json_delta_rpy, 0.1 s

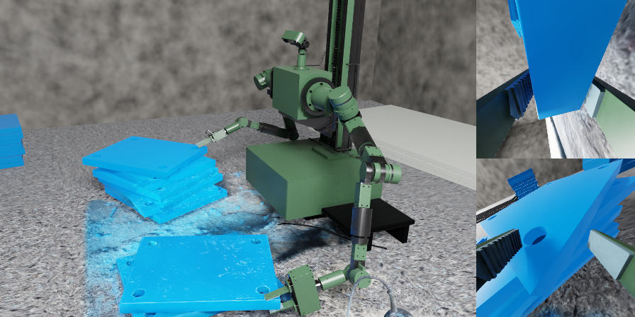R 397 -394 245, 93 1 -37, -11 -94 -31, 86. L 470 750 78, 96 -13 -26, -26 3 -96, 48. Camera 938 1742 965, -32 -88 -34, -94 34 0

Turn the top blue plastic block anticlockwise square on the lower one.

{"left": {"position": {"x": -4.3, "y": -2.5, "z": 0.1}, "rotation": {"roll": -0.1, "pitch": 0.1, "yaw": 0.6}, "grip": 0.01}}
